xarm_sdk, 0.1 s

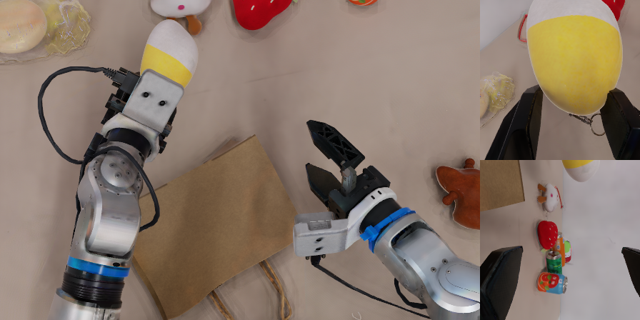R 372 -99 165, 87 44 -24, 25 3 97, 79. L 500 70 133, 84 -31 -44, -48 -79 -37, 39. Camera 141 23 817, 34 -6 -94, -17 -99 0
right.set_servo_cartesian([372.4, -99.4, 165.4, 103.9, -5.1, 115.6])
right.set_gripper_position(818)
left.set_servo_cartesian([499.7, 70.0, 133.4, -139.6, -55.1, -66.3])
left.set_gripper_position(409)

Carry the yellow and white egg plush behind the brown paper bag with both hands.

right.set_servo_cartesian([371.5, -96.7, 168.8, 103.3, -5.3, 116.1])
right.set_gripper_position(821)
left.set_servo_cartesian([497.7, 75.3, 110.5, -155.0, -57.1, -45.9])
left.set_gripper_position(127)
